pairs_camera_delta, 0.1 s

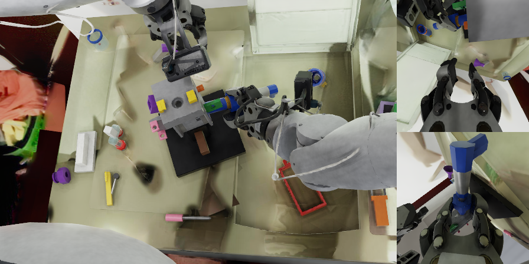R 67 -62 846, -49 -39 78, 16 84 52, 38. L -13 -158 769, 38 31 87, -91 30 29, 24. Camera 847, -23 -33 -92

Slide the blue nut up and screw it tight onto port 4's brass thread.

R: position x=+0 y=+0 z=+0 rotation rx=+0.1 ry=+0.0 rz=+0.0 grip=-38 | L: position x=+0 y=+0 z=+0 rotation rx=+0.0 ry=+0.0 rz=-0.1 grip=+1
